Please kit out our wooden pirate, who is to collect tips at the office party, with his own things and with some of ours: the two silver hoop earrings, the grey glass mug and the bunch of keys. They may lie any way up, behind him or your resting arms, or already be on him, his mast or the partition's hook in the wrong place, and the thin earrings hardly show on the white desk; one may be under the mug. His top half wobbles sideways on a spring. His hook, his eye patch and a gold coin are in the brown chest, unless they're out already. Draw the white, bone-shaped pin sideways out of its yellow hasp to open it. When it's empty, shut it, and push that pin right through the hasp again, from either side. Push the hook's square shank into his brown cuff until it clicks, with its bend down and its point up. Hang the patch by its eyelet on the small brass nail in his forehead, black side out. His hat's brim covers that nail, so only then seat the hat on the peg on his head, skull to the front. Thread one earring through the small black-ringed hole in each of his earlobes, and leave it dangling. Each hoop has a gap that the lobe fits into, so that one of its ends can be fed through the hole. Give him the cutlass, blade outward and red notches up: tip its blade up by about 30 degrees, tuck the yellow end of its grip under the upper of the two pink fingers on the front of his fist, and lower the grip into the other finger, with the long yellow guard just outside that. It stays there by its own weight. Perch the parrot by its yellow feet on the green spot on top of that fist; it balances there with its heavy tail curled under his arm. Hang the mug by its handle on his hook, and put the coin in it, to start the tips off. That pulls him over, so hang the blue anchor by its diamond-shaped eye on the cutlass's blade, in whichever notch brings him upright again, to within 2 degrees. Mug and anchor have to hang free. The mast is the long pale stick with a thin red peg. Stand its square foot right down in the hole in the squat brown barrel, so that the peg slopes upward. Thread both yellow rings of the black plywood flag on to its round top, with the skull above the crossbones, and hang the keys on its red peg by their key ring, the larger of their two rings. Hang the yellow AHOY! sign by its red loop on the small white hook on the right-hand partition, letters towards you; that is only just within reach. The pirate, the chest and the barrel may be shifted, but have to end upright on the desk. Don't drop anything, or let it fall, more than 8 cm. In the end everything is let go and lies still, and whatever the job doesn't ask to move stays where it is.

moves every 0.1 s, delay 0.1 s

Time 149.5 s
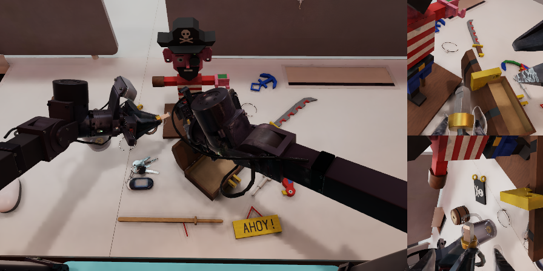C557 R483618340452553570534585460044 L468627346586539532543476413020

R524499514509505508500 L484497510518508511490
R526500520511504510500 L483499514518509510490
R525500524513502511500 L484500514517510509490
R514497517510500508500 L492500508511508505490
R512496518512498509500 L495499506508507503490
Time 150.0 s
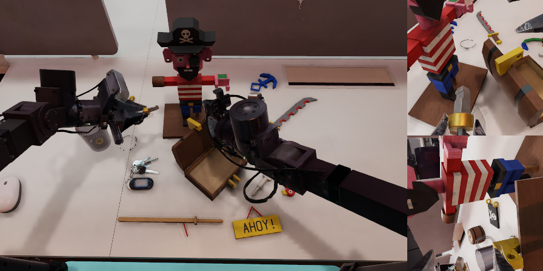C557 R498621349455536581519593469044 L460625352582545535535509407020

R515497522514497510500 L495499506507507502490
R521502529515499510500 L492499509509507502490
R519501529516498510500 L490500511510507503490
R510497518512497507500 L494500507507506502490
R511498517512497505500 L492501511510508502490
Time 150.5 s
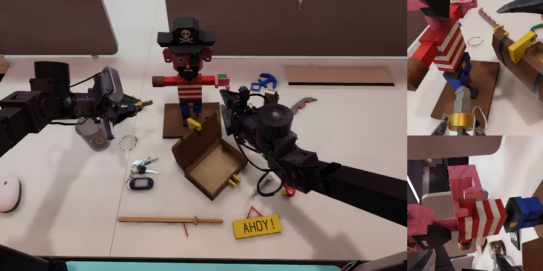C557 R506624360451516586507599485044 L457625357582545535528521406020

R514503520513497504500 L488501517514510503490
R516508519511498503500 L486502523518511504490
R510502512509498502500 L489501522519511504490
R503496505507497501500 L495500513513508502490
R499497501504498500500 L497499511513507501490
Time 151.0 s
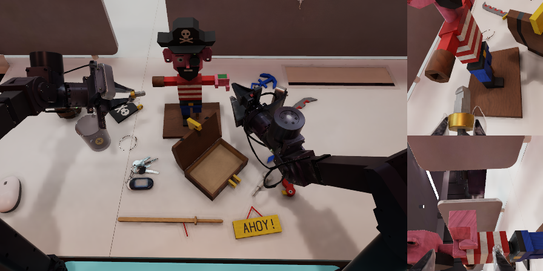C557 R513626367450501586501600499044 L450626367583543535513545412020

R499498500 L499498512513508501490
R498499499 L498498514513507501490
L500498511512506501490
L502497509511505501490
L502497508509505501490
